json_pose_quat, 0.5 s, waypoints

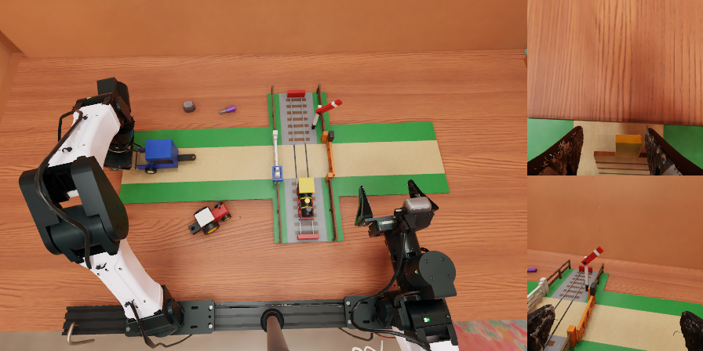R 245 -226 183, 99 9 -5, 9 -99 5, 96. L 382 409 57, -5 43 -90, 100 3 -4, 51. Camera 61 35 795, 34 -1 -94, -3 -100 0
{"right": {"position": [0.245, -0.226, 0.183], "rotation": [0.015, -0.722, -0.049, -0.690], "gripper": 0.096}, "left": {"position": [0.382, 0.409, 0.057], "rotation": [0.174, -0.682, -0.696, -0.142], "gripper": 0.051}}

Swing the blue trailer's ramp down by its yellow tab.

{"right": {"rotation": [0.015, -0.721, -0.049, -0.691]}, "left": {"position": [0.382, 0.415, 0.067], "rotation": [0.180, -0.674, -0.698, -0.160], "gripper": 0.011}}
